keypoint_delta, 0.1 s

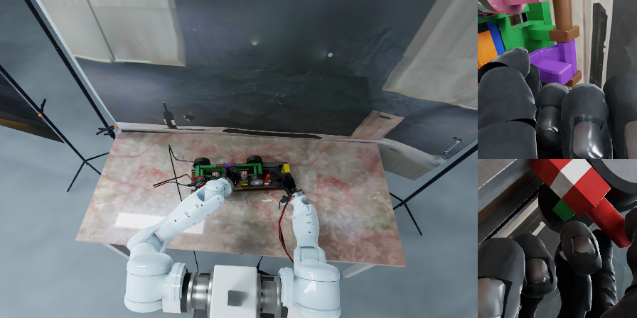R 149 1149 639, -98 -6 19, -19 -4 -98, 13, tips -24 -128 201, -1 -151 184, -6 -127 125, 12 -123 117, 18 -112 91. L -58 1131 621, -32 86 39, 75 -2 66, 0, tips 9 138 202, 14 133 181, 4 121 123, 13 120 110, 29 119 94. Camera 1274, 0 84 54, 100 0 0

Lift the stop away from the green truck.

R498499500498499487503500512i500500500m500500500 L499508498498502496498501496t500501500i500500500l500500500
